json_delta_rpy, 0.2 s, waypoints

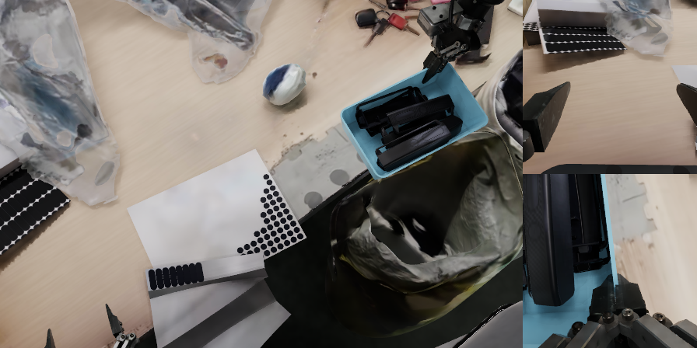R 414 -492 148, -6 38 -92, 98 -14 -12, 5. L 410 203 108, 94 -17 -30, -18 -98 -1, 88. Camera 133 59 961, 33 -24 -91, -58 -81 0

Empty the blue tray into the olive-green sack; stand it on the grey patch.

{"right": {"position": {"x": -2.5, "y": -8.5, "z": 2.3}, "rotation": {"roll": 0.4, "pitch": -0.9, "yaw": -0.5}, "grip": 0.00}}
